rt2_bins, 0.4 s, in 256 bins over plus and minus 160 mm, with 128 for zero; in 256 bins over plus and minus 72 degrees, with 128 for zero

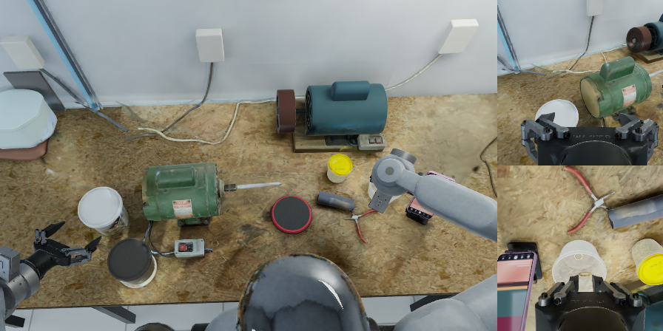R 477 -354 109, 36 -23 -90, 55 84 1, 21. L 303 456 280, 74 -30 -60, -39 -92 -1, 102. Camera -41 46 1210, 48 0 -88, -3 -100 -2

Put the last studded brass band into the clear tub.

0 129 121 126 128 129 127 209 128 128 128 128 128 128 0
